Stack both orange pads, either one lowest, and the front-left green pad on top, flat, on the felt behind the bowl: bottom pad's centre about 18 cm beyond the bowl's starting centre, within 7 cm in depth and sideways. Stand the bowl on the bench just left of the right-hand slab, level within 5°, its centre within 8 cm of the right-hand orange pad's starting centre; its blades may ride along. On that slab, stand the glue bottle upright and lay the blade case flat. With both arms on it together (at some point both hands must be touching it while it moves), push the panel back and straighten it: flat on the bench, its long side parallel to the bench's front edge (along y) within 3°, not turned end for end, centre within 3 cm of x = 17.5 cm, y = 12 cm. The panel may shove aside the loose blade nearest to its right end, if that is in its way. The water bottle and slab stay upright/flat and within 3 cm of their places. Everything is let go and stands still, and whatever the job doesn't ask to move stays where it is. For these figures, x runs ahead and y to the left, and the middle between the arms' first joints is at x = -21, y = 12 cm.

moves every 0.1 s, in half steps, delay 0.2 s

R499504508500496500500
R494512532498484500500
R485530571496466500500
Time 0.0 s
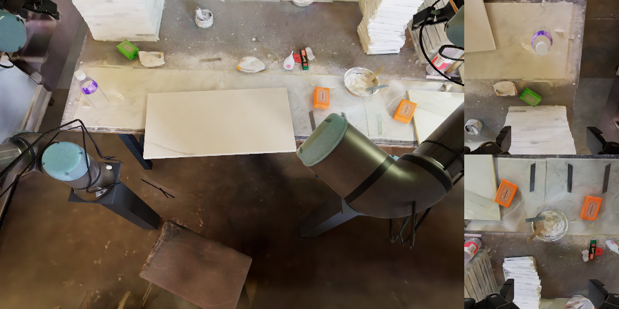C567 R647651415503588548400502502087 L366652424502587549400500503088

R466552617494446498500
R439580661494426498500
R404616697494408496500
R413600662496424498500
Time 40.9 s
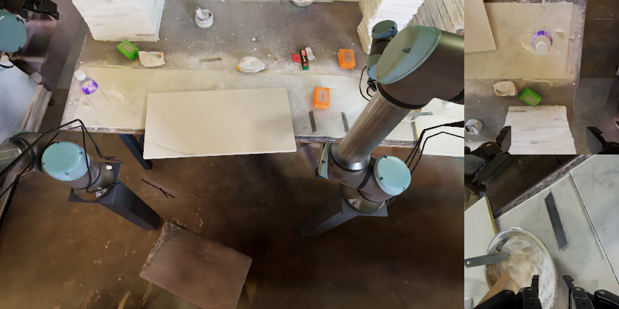C567 R664740418544588481420548535031 L366652424502587549400500503088

R514538495500494500500
R516536495
R516532495
R514530495
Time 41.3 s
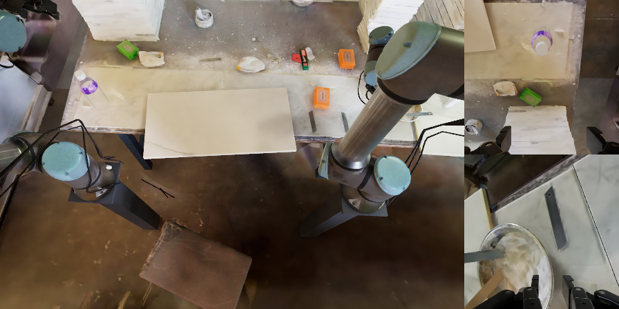C567 R665744418545588483418548532031 L366652424502587549400500503088

R514528495
R510524495
R510520495
R508518495
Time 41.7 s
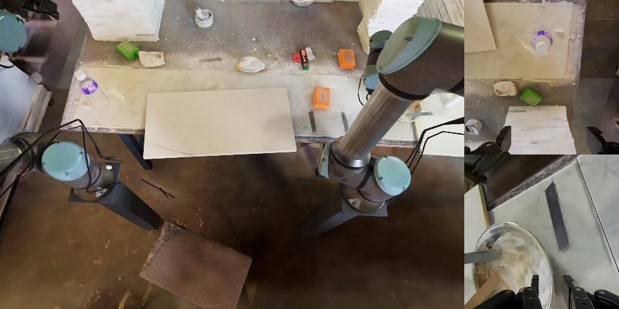C567 R667748417545588483418548532031 L366652424502587549400500503088

R506514496498500500468
R504510498498500500468
R502506498498500500468
R502504498
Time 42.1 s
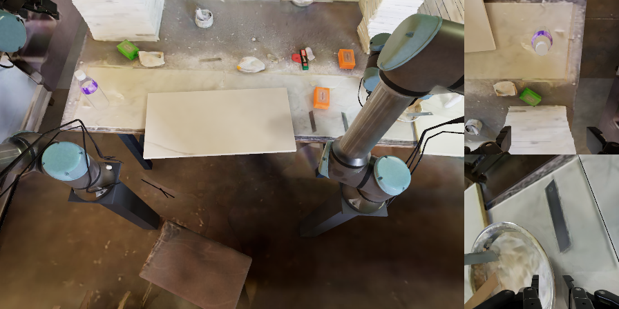C567 R667749417545588483418548531027 L366652424502587549400500503088

R502502500500500500477
R502502500500500500491
R502500500500500500493
R500500500500500500493
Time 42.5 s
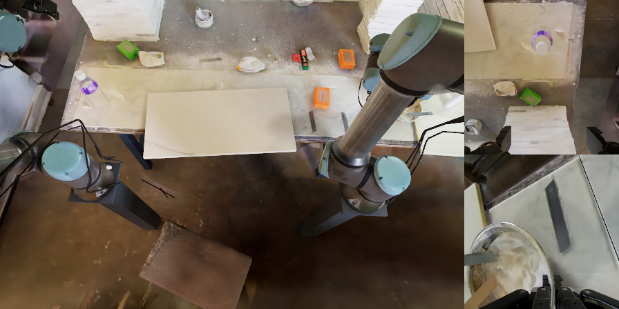C567 R667750417545588483418548531007 L366652424502587549400500503088

R500500500500500500493
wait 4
R500492500
R500484500
R492478495
R483470491
R481472491
R481478493
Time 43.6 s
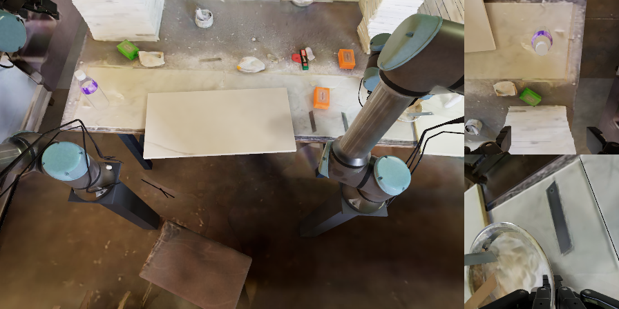C567 R667748416545588482418548531007 L366652424502587549400500503088

R488486495
R492492497
R496494498
R496496500
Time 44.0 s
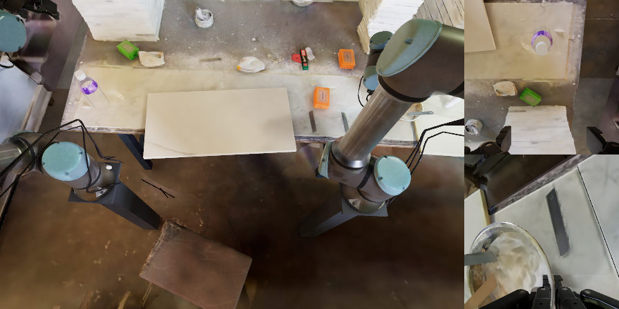C567 R665746415545588482418548531007 L366652424502587549400500503088

hold
hold
hold
hold
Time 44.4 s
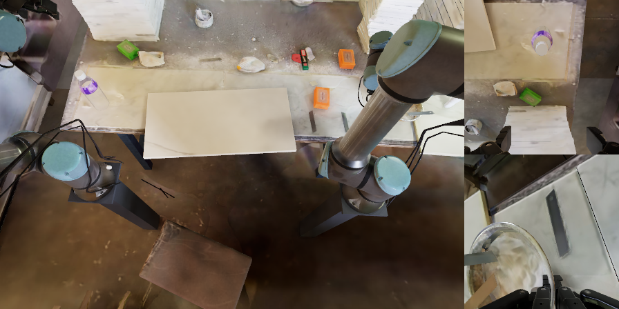C567 R665746415545588482418548531007 L366652424502587549400500503088

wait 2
R502504500
R502508500
R502514500
R502522500
R502524498
R500522498
R500518498
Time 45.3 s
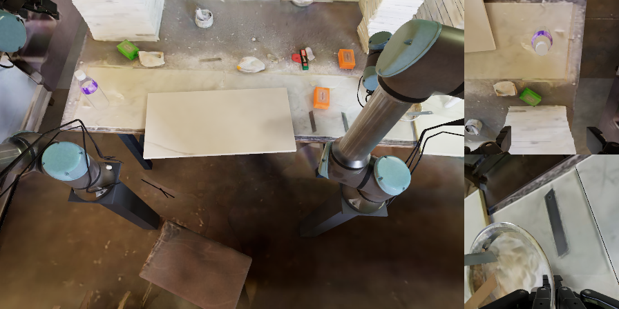C567 R665747416545588483418548531007 L366652424502587549400500503088

R500516498
R500512498
R502508498
R502506498500500500523
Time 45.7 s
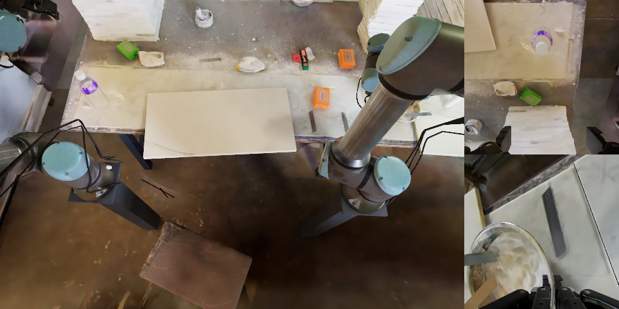C567 R665749416545588483418548531007 L366652424502587549400500503088

R502504498500500500523
R500502498500500500523
R500500498498500500523
R494490500498500500518
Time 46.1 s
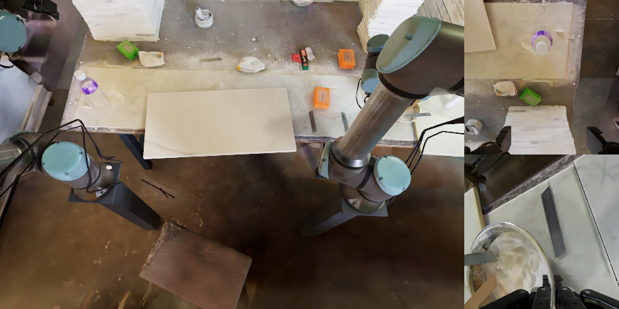C567 R665749416545588483418548531011 L366652424502587549400500503088

R488480503
R482468507
R479460512
R477456512
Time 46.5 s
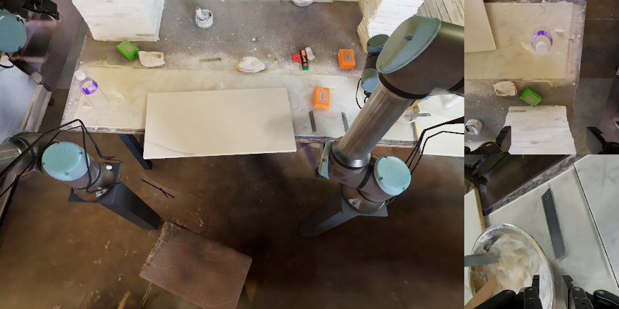C567 R664748415545587482418548531030 L366652424502587549400500503088

R477454512
R479456512
R483454509502500500524
R488452507502500500523
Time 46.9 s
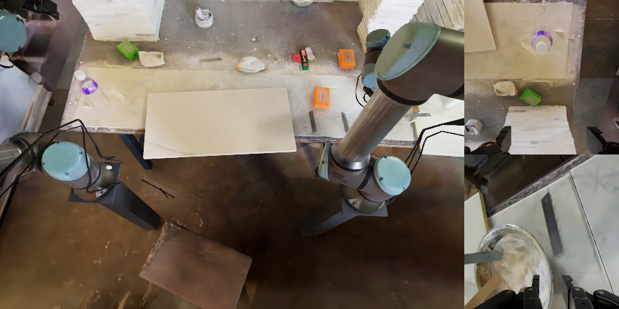C567 R662744416545587482418549531030 L366652424502587549400500503088

R492462505502500500524
R496472504502500500524
R496482504502500500515
R498490504
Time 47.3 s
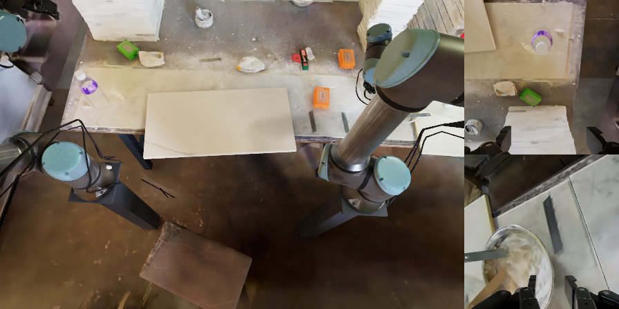C567 R661739417545587482418549531052 L366652424502587549400500503088

R498494504
R498496502
R498496502
hold
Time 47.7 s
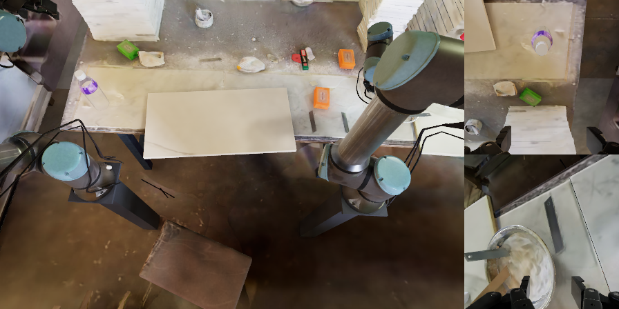C567 R660738417545587482418548531053 L366652424502587549400500503088

R485500521500496504500
R449510574503488514500
R390522644508476530500
R314534714509464545500
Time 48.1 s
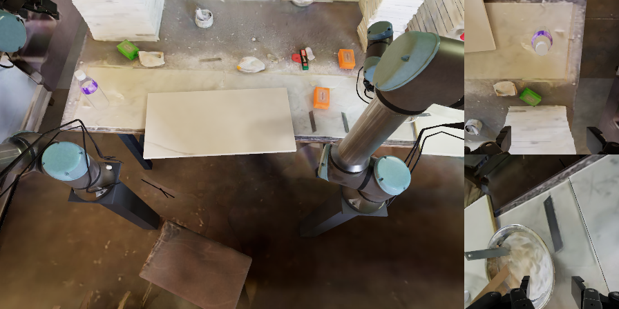C567 R659737419545588483418548531053 L366652424502587549400500503088

R334532684509468539500
R274538712509460549500
R324530655507470538500
R268534673505462546500
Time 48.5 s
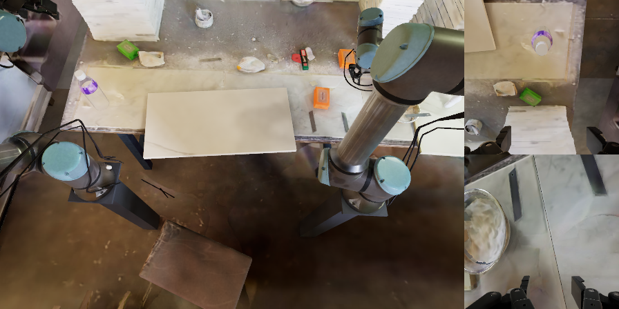C567 R637741444529595493407530520053 L366652424502587549400500503088

R320526627504470534500
R275530636503466540500
R264530625503466542500
R308524596500472532500
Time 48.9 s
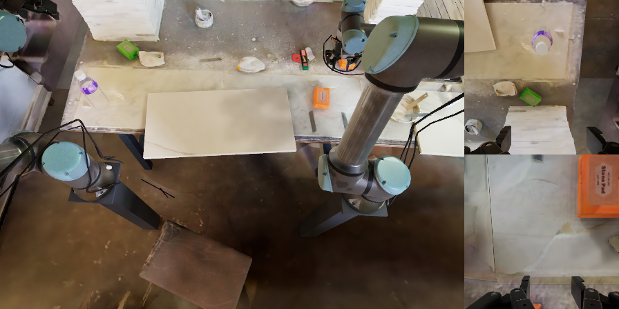C567 R616744460515599498402516508053 L366652424502587549400500503088

R339520573500478528500
R397514543499486516500
R438512524499492510500
R467508512498494506500
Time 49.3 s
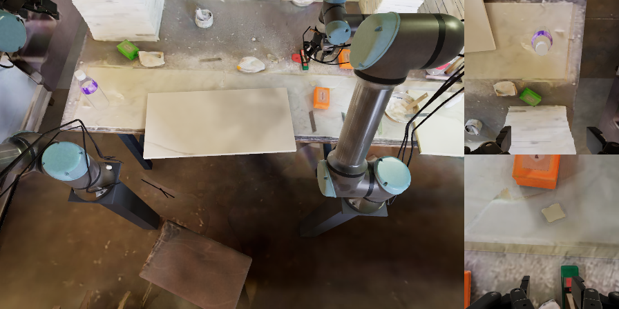C567 R593746472502600500400502497053 L366652424502587549400500503088

R484508505
R494506500
R498506500
R500506498
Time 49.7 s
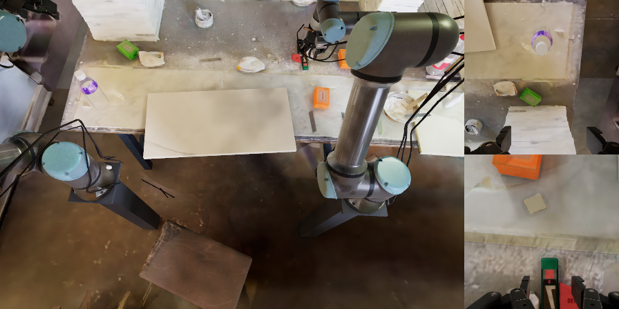C567 R589746474499600500400499495053 L366652424502587549400500503088

R502504500
hold
hold
hold
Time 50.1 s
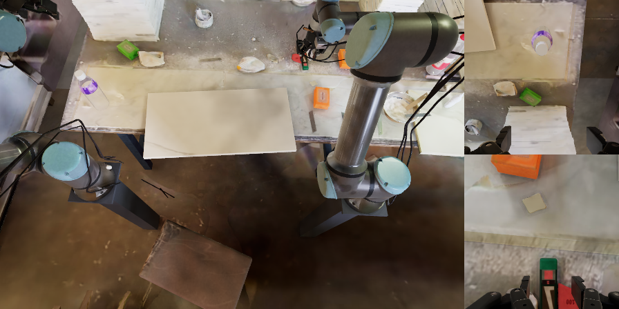C567 R589747474499600499400499495053 L366652424502587549400500503088

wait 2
R502508498
R502518496
R500528496
R500538494
R500538496
R500538496
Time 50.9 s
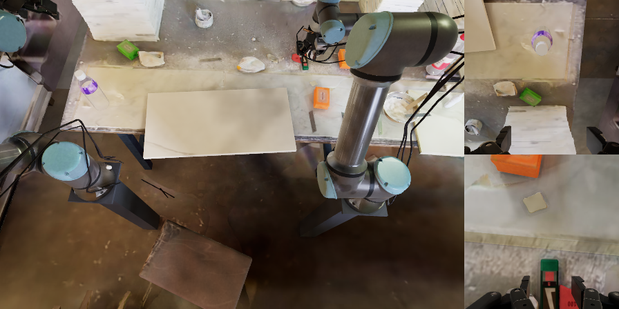C567 R589749473499600499400499495053 L366652424502587549400500503088

R500538498
R500536498
R500532498
R500528498
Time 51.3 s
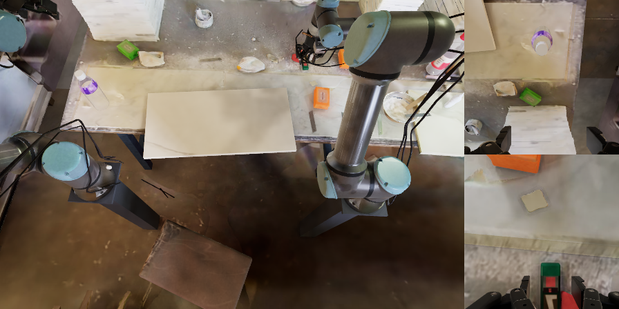C567 R589754473499600499400499495053 L366652424502587549400500503088

R500520498500500500460
R500514498500500500460
R500508498500500500460
R498504498
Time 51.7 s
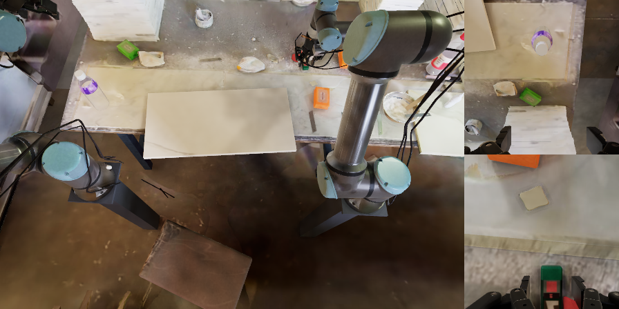C567 R589756473499600500400499495053 L366652424502587549400500503088

R498502498500500500460
R498502498500500500469
R498502498500500500473
R500502498500500500473
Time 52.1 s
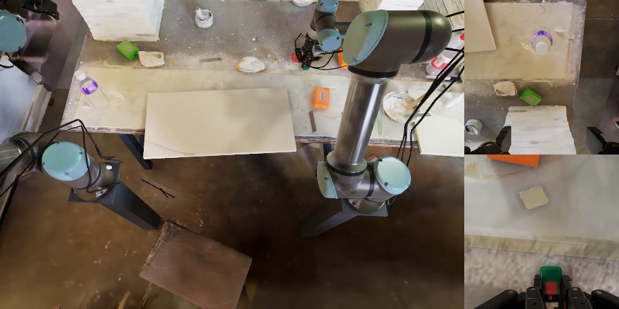C567 R589757473499600500400499495026 L366652424502587549400500503088

R500502498500500500473
hold
hold
hold
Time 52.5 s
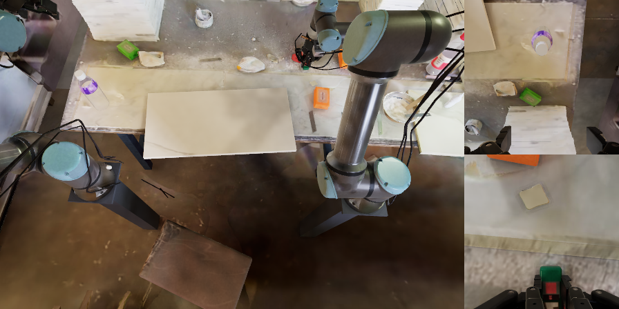C567 R589757473499600500400499495026 L366652424502587549400500503088

hold
R500490496
R500478496
R500466496
R498454500
R498446502
R498444504
R498442502
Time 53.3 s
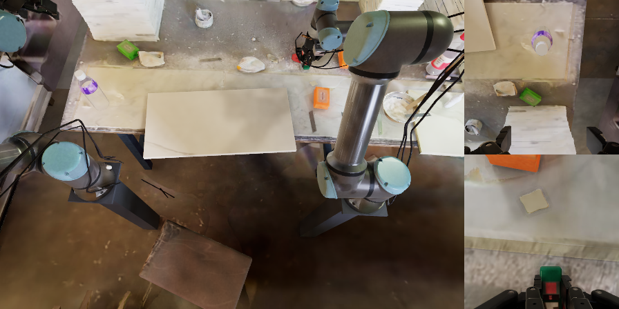C567 R589754473499600499400499495026 L366652424502587549400500503088

R498448502
R498460502
R498472502
R498482502
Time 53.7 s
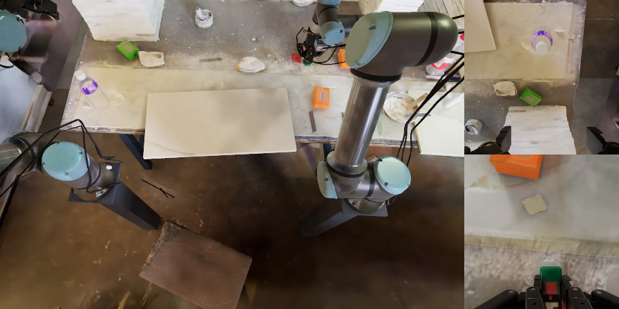C567 R589748473499600499400499495026 L366652424502587549400500503088

R498488502
R498492502
R500496502
hold
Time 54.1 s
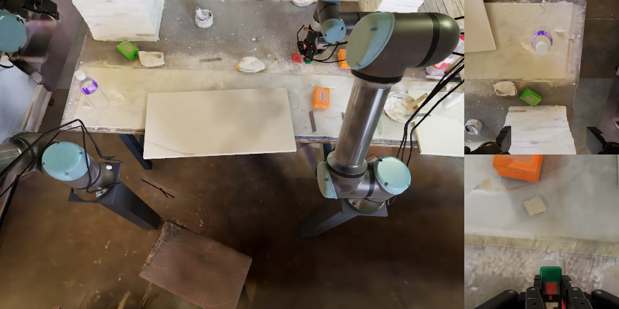C567 R589746473499600500400499495026 L366652424502587549400500503088

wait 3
R512500501
R542496501500502500490
R590488498500504498490
R648480492500508498490
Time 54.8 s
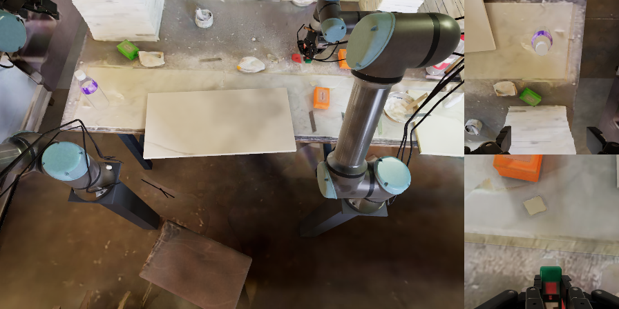C567 R590746473499600500400499495026 L366652424502587549400500503088

R707472477500510498490
R760464460500514500490
R714472461500512500490
R742468439500514500490
